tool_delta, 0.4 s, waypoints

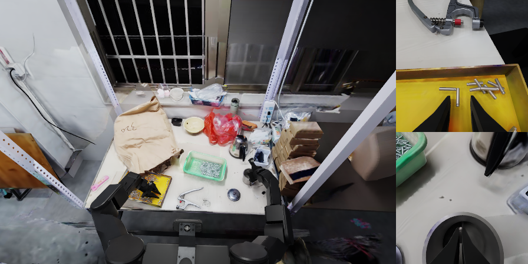R 306 1144 675, -33 74 59, 87 1 49, 3. L -269 1206 551, 76 61 -23, -30 0 -95, 23. Camera 1225, -1 74 67, 100 2 0

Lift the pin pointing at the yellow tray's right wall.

R499502500499500499517 L501497504501501500499
